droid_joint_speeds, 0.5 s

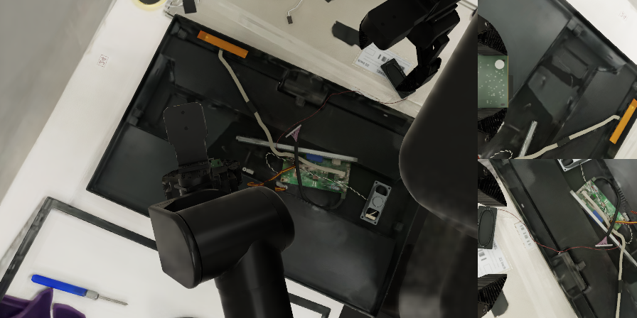R joints 21 -89 44 -138 -41 34 -8, 101 -261 84, 8 28 -96, 88 -48 -6, 83. L joints -5 17 -46 -120 -12 86 -26, 292 20 67, 20 -30 -93, -80 -59 2, 63. Camera 178 127 980, 8 -16 -98, -91 -42 0

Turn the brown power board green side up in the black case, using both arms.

[-0.08, 0.24, -0.04, -0.10, -0.20, 0.59, -0.25, 0.19, -0.05, -0.39, -0.15, 0.57, -1.39, 0.05, -1.12, 0.79]
